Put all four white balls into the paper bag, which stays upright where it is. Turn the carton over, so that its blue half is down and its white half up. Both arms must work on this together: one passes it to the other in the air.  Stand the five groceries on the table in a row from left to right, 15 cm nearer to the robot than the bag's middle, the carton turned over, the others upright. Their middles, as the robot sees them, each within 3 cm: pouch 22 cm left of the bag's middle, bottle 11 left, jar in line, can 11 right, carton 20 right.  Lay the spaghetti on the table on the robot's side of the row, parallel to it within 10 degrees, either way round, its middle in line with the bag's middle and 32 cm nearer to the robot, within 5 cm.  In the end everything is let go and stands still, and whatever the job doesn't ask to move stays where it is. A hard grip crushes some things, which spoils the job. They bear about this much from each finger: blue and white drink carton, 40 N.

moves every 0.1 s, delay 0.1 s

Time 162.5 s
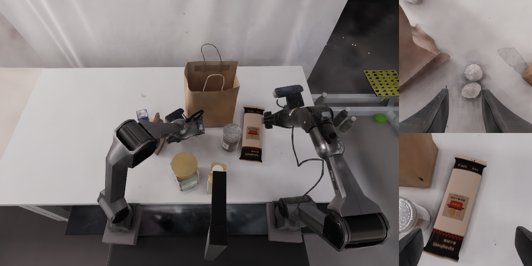C559 R564669366488583554598503518086 L477722379465585539579505561029

L500520509
L500515506
L500512504
L500508502
L499508501
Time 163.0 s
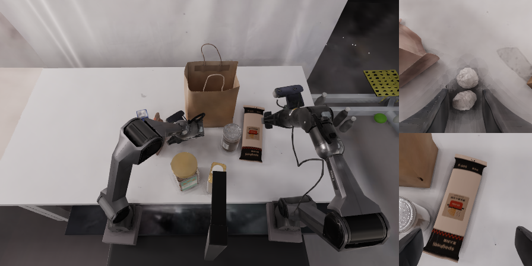C559 R564669366488583554598503518086 L477728381465585540579504561029

L499508500
L499508500
L499508499
L499508499
L499508499
L499508499
L499508499498501499495
L499508499498501499495
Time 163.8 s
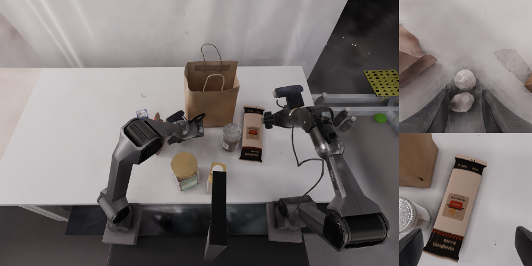C559 R564669366488583554598503518086 L477728382466585541579503561028

L498507498498500500494
L497507498498500500494
L497507497498500500494
L496507497498500500494
L496507497498499500495
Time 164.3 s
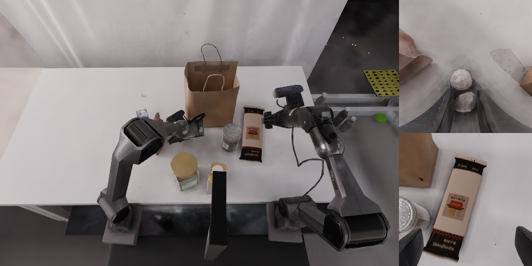C559 R564669366488583554598503518086 L478728382467585541580501560020

L496507496498500500495
L497494493498500500507
L498480490
L498462487498501499500
L497447485499502497500
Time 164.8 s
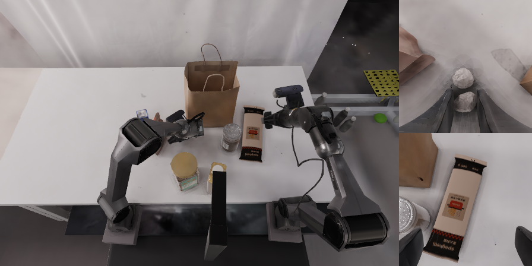C559 R564669366488583554598503518086 L478725381468585541579501561020

L499438488499505492500
L501434490499508489500
L502434495499511486500
L503434500500512484500
L504435503501514482500
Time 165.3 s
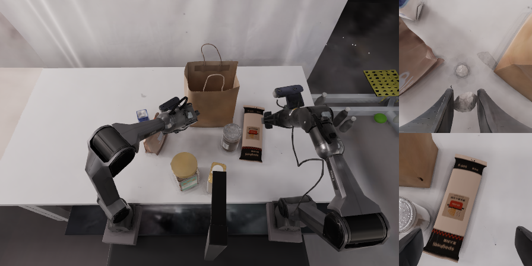C559 R564669366488583554598503518086 L479700378483589543584490553020

L506436504501514482500
L508437505502515482500
L509437506503515482500
L512438507503516482500
L515438508504516481500
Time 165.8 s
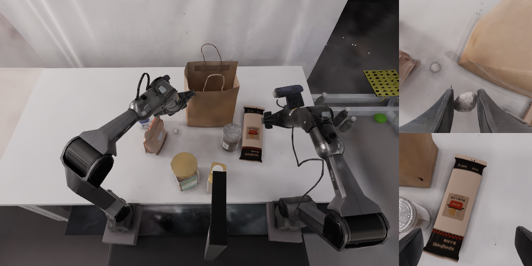C559 R564669366488583554598503518086 L482675381513589544587469538020

L523442512504517481500
L529446516504517481500
L534459519503516483500
L536472521502515485500
L533480519502513488500
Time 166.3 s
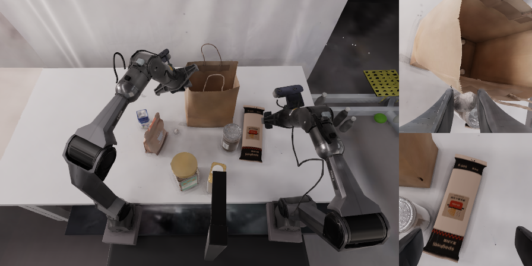C559 R564669366488583554598503518086 L492654388543580541582446519020

L533484519502512489500
L535485520502512488500
L535486519502511488500
L536490519502512488500
L538492518502512489500
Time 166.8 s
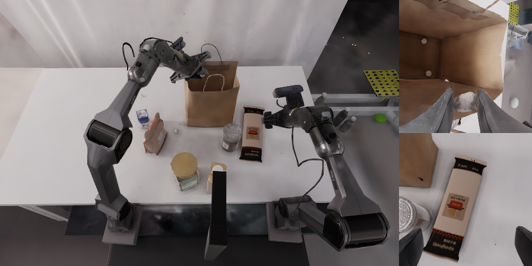C559 R564669366488583554598503518086 L507650396561572534575434506020

L534493515502511490500
L534500509501511492500
L535506504500512492500
L533516495498512496500
L528524488496512498500
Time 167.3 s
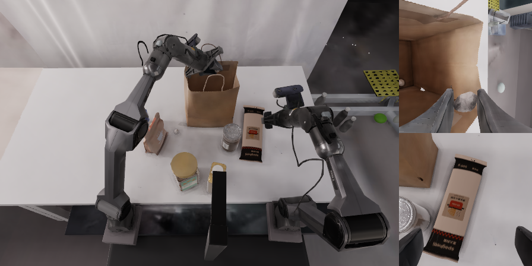C559 R564669366488583554598503518086 L519653403572566524568427498020

L519517488497509500500
L511521491497505502500
L506528494496502505500
L503531496496501507500
L502536499496500508500
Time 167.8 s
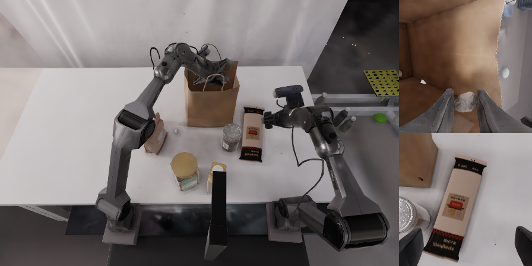C559 R564669366488583554598503518086 L525665399570570513571429498020

L502538500495499509500
L502539499495499509500
L502537499496499509500
L502531498497499508500
L501525499497499506500
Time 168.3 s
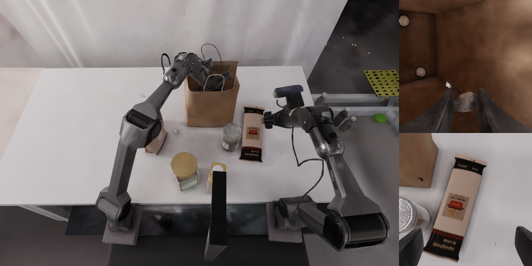C559 R564669366488583554598503518086 L525682399560580508580440503020

L501516499498499504500
L501512499499499503500
L502509499499499503500
L503508498
L503507499499500502500
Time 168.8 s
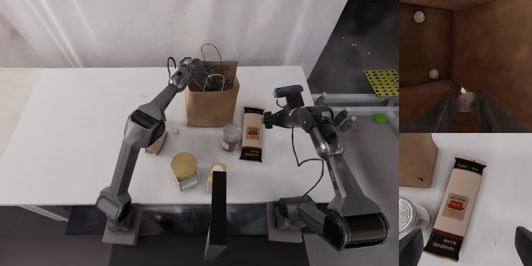C559 R564669366488583554598503518086 L525691399553584506584446507020

L502504499
L502503499500500501500
L502502499
L503503499500500501500
L503501499
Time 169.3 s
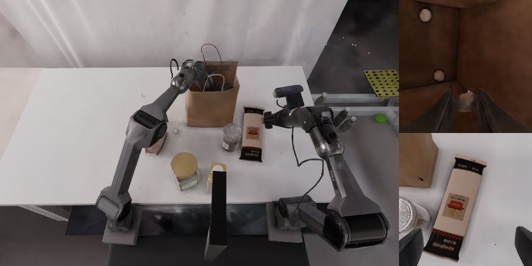C559 R564669366488583554598503518086 L525695399551586505586449508020

L503499499
L502495499501500499514
L503492499502501499510
L503492499
L503492499
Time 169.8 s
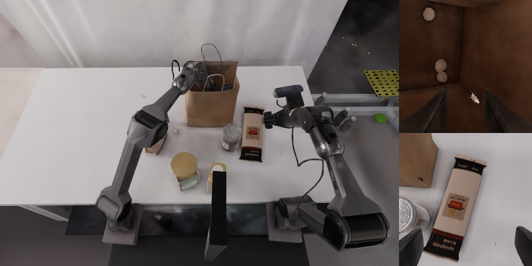C559 R564669366488583554598503518086 L525697399549587504586450509030

L503492499
L502492499
L502492499
L502492499
L502492499
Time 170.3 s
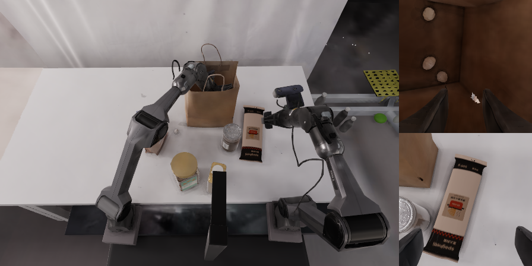C559 R564669366488583554598503518086 L525697399549587504587451508030

L502492499
L502492499
L502493499
L502494499
L502497500
L502499500
L502499500
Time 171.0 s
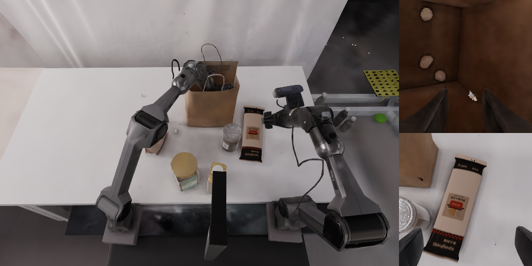C559 R564669366488583554598503518086 L525696399550587505586450508030

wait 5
L501489500501500497500
L501478500502501494500
L500460500504502490500
L499448501506502487500
L496438502508502485500
L496434502509502484500
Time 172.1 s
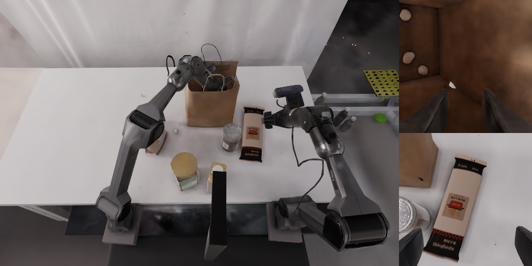C559 R564669366488583554598503518086 L527682398559580508580440503030

L496436502509502485500
L497440502509501485500
L490445507512500489500
L483450511514500493500
L472460509516501499500
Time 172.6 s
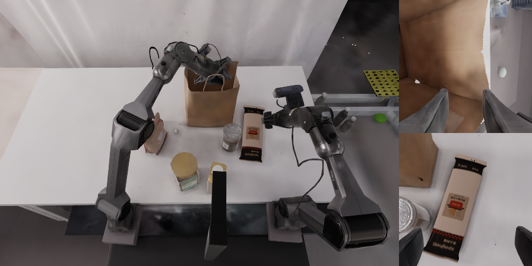C559 R564669366488583554598503518086 L525658399574566516567426493030

L463468503517503503500
L471481500512503504500
L469492495512504508500
L464499491512506511500
L468501492511505511500
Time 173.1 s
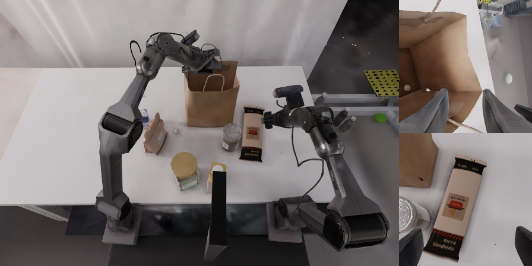C559 R564669366488583554598503518086 L514648398573564525569431477030

L466502490512506512500
L463505486512508514500
L472505490509506511500
L472507488510507512500
L470511483510509514500
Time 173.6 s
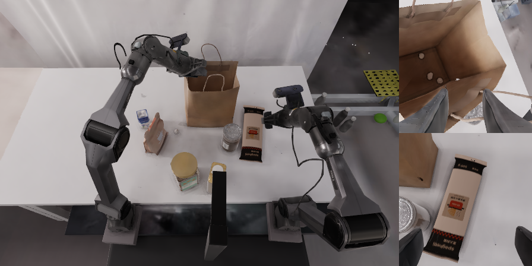C559 R564669366488583554598503518086 L502649392565570528575447460030

L467516480512511517500
L468518481512512518500
L472523483512513519500
L475526484511513519500
L478529487510514518500
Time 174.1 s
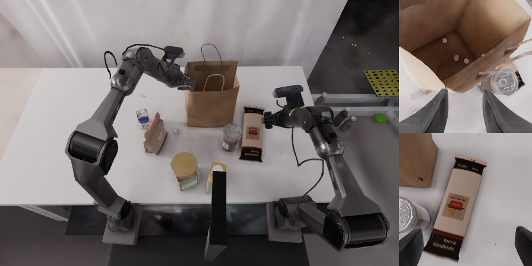C559 R564669366488583554598503518086 L489656383554579529575471441030

L481531488510515518500
L484532490509515518500
L485533491509516518500
L486534492509516517500
L486535493509517517500
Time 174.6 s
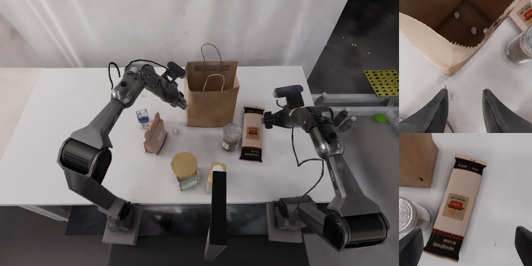C559 R564669366488583554598503518086 L481670378540587529565496424030

L486535494508517517500
L486535495507518516500
L486535496507519516500
L487535496506519516500
L488535497505519516500
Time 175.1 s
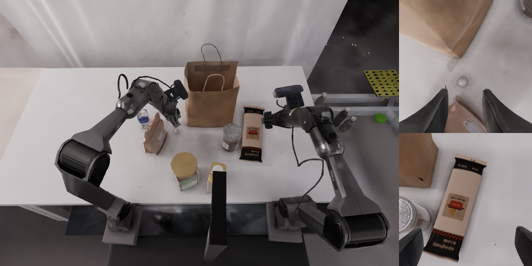C559 R564669366488583554598503518086 L475684375528592529542515411030

L489535498504519516500
L491537501502519517500
L493539503501519518500
L493539506500518519500
L493539507499516519500
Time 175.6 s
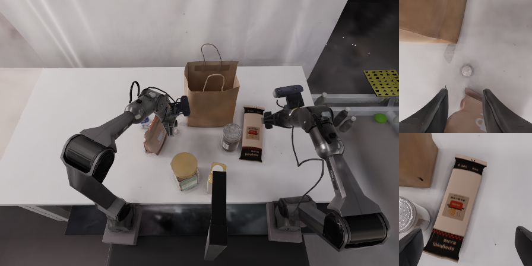C559 R564669366488583554598503518086 L470697375515595527513525404030

L494528505499511514500
L495524506499509513500
L496521508499508512500
L497519508499507511500
L497516509499506510500
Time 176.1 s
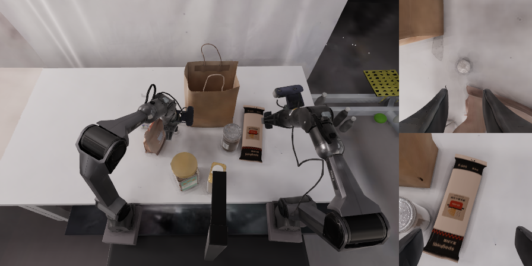C559 R564669366488583554598503518086 L468708377501597524493524403030

L498513508499505509500
L498512507499504508500
L497510505499503507500
L496509505499502507500
L496508505499502507500
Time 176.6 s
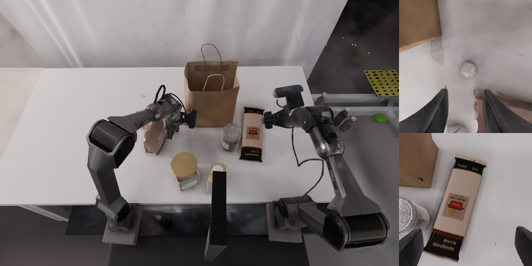C559 R564669366488583554598503518086 L468712380494597525483524404030

L496507504498501506500
L496507503498501505500
L496506503498500505500
L496505502499500504500
L496504501499500504500
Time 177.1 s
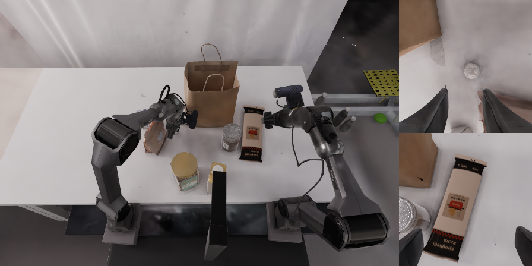C559 R564669366488583554598503518086 L468714382491597524480522405030

L496503500499500503500
L497503500
L497502500
L497502500
L497502500
L496502500
L496503500
L497502500
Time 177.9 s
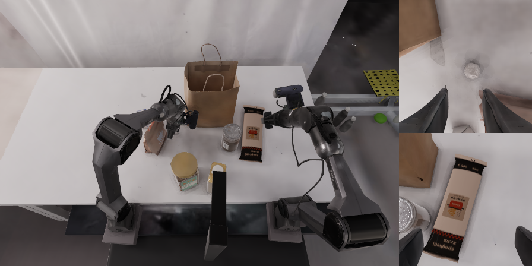C559 R564669366488583554598503518086 L468714382489596524479522405030

L497502500
L497501500
L497501500
L497501500
L497501500
L497501500
L498501500
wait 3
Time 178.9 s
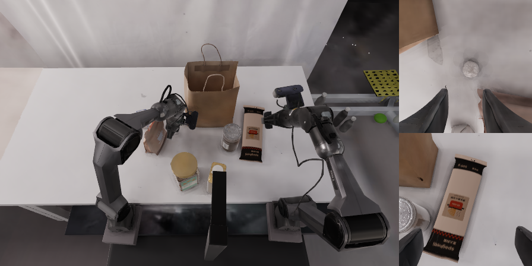C559 R564669366488583554598503518086 L467714382488596524479521405030

L498497495500498499500
L496494489501497497500
L495491487501497497500
L496490487501497497500
L499494492
L501498495499500498500
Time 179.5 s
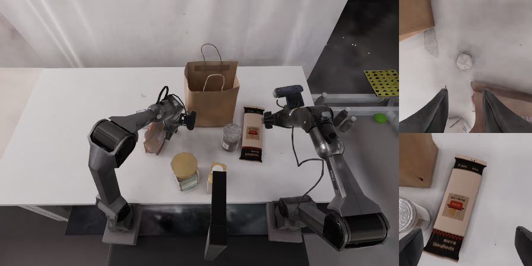C559 R564669366488583554598503518086 L465712379489596525482522404030

L502507499
L503513503498502500500
L504521507498502501500
L505525510499503501500
L505517510
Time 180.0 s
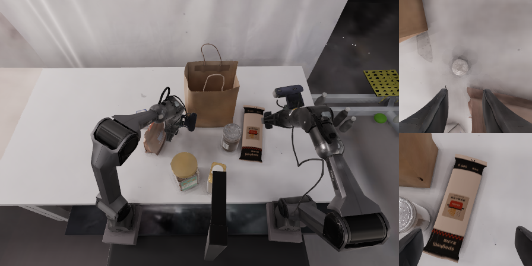C559 R564669366488583554598503518086 L466716379488597522482519404030

L504515509
L503514508
L503514507
L501513506
L500511505
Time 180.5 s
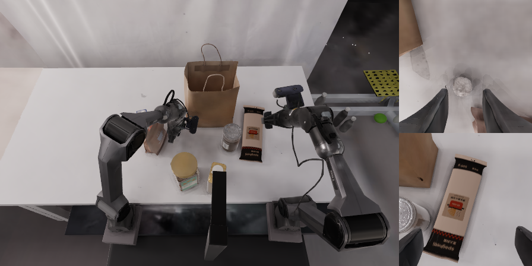C559 R564669366488583554598503518086 L467723382488597522479519404030

L500511504
L499509503
L499508502
L499509501
L499508500
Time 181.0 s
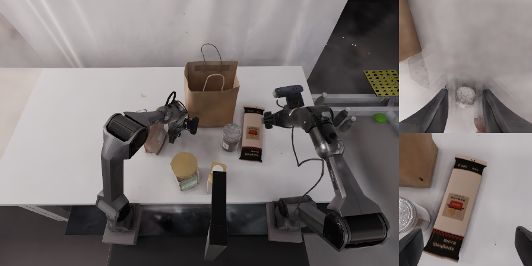C559 R564669366488583554598503518086 L468726383488597522479520404030

L499509499
L498509499
L498509498
L498509497
L498509497
L498509497
L498509497
L498509497499500500495
L498509497499500500495
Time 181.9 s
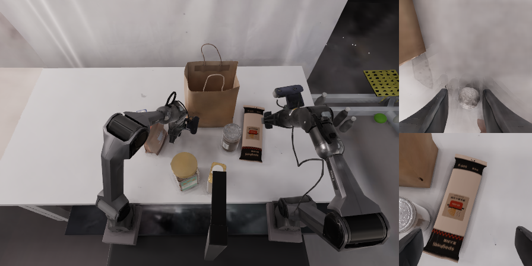C559 R564669366488583554598503518086 L468726384488596524479521404029

L498508497499500500494
L498508496499500500494
L498508496498500500494
L497508496498500500494
L497508496498500500494
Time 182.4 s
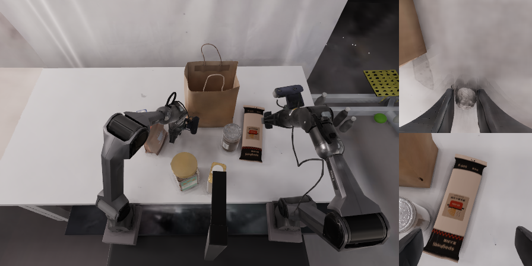C559 R564669366488583554598503518086 L468726384489596524479522405018

L497507497499500500494
L497507497499500500494
L497507496498500500495
L497507496498500500495
L497507496498500500507
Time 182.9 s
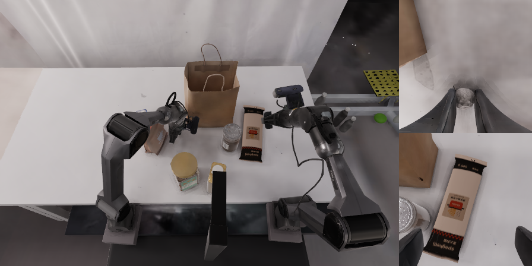C559 R564669366488583554598503518086 L468726384489596524479522405015

L497507496
L497507496
L497507496
L497507496
L497507496
L497507497
L497507496
L497493494
L496479492
L497462486499498497500
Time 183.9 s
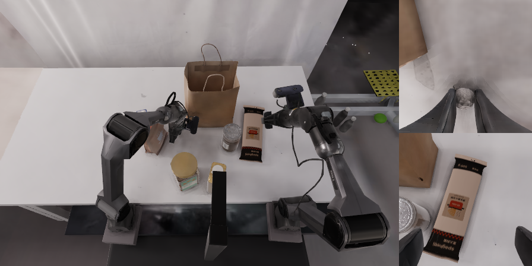C559 R564669366488583554598503518086 L468726384489596524479521405015

L498448483500496493500
L500446483502492486500
L499450484501489482500
L500457486501487481500
L501460488501486480500
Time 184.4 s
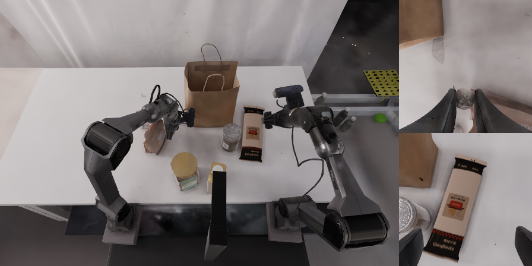C559 R564669366488583554598503518086 L468709378502597525492525404015

L503463491501485481500
L504464493500485481500
L506463496500483482500
L507462498499482482500
L508460501498481482500
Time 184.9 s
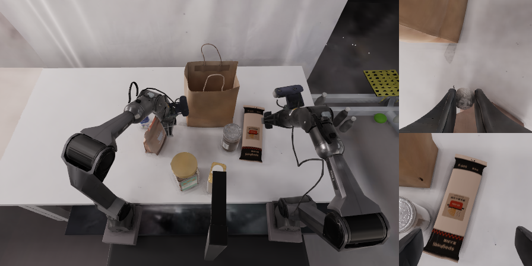C559 R564669366488583554598503518086 L470697375519594528519524405015

L510457504498481482500
L511455505497480482500
L511454506497480483500
L511453506496481483500
L511453506495481483500
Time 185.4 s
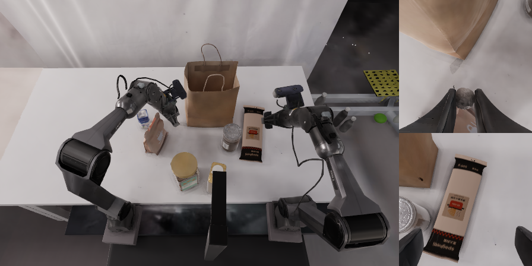C559 R564669366488583554598503518086 L475683377531590530548512413015

L512452506494482482500
L512453506493483482500
L513456508492484482500
L514459509491484482500
L517462510490485481500
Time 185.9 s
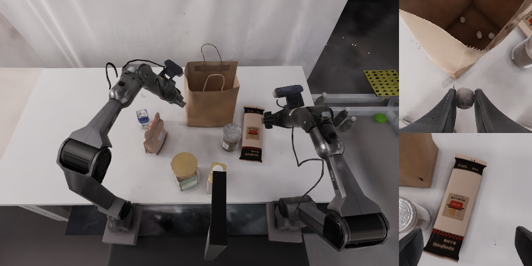C559 R564669366488583554598503518086 L481667381543585532569492428015

L520464511490485481500
L525469514489486481500
L529473516488487481500
L533477517488488481500
L537479518487489481500
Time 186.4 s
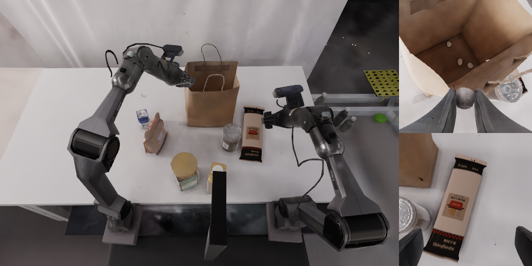C559 R564669366488583554598503518086 L491656389556577530578464448015

L539481518487489482500
L542483516487490482500
L531486508491494487500
L532488507491495488500
L535489509490495487500
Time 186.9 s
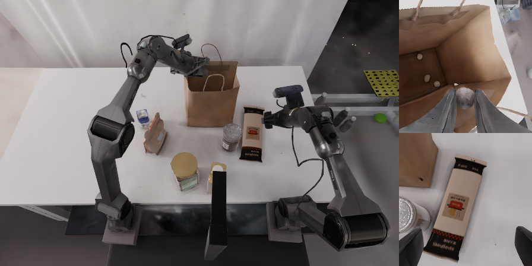C559 R564669366488583554598503518086 L506652398567570527574441470015

L530490506491496489500
L532497502489496490500
L535502500488496491500
L535512494487498493500
L531520487486500496500
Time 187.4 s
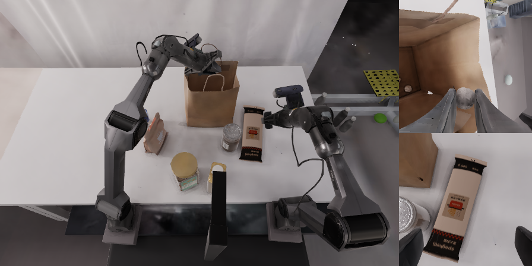C559 R564669366488583554598503518086 L519655402573565522568428487015

L520513488491501498500
L511517491494501502500
L506524494495500506500
L504528495495500507500
L502534496495500509500
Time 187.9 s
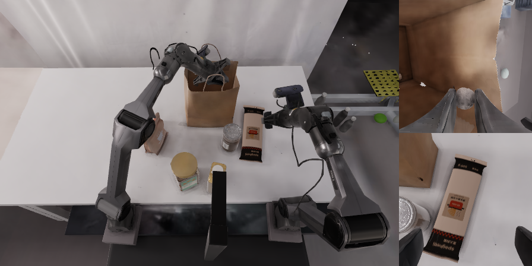C559 R564669366488583554598503518086 L525665400571569514570429497015

L501537496495500510500
L501538496495500510500
L502535496495500510500
L502530496496499509500
L501523496497500507500
